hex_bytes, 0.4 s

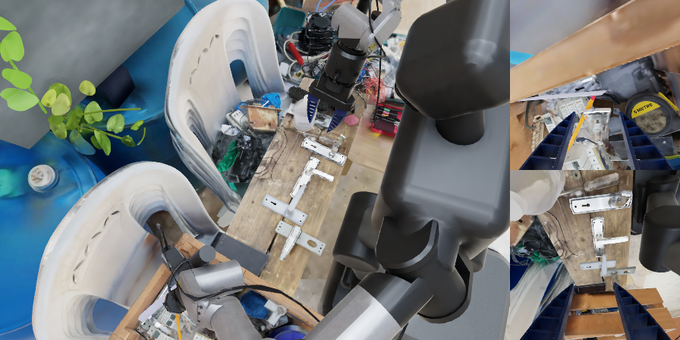R 177 1082 584, -20 91 -36, 84 -3 -55, 51. L -185 1171 139, -34 94 2, 75 26 61, 56. Camera 1295, 0 92 38, 100 0 0

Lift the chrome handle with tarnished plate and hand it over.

8008008008008008007E57FA7FD8CB7FB7F87FA72E
